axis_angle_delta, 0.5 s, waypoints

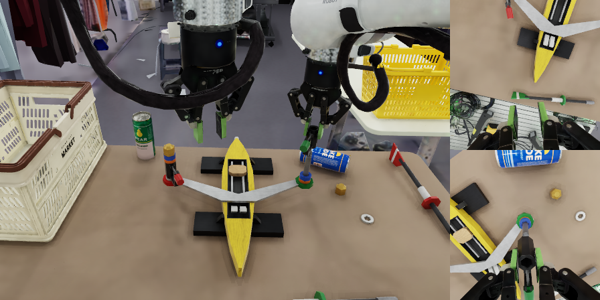R 573 -200 194, 0 0 -100, -44 -90 0, 25. L 371 22 307, 0 0 -100, 40 -92 0, 31. Camera -93 -8 585, 83 1 -56, 2 -100 2

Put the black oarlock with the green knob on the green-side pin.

right position: -0.6 0.0 -1.2; rotation: -0.15 -0.12 0.98 3.8; gripper: 0.1
left position: 0.0 0.0 0.0; gripper: 3.1
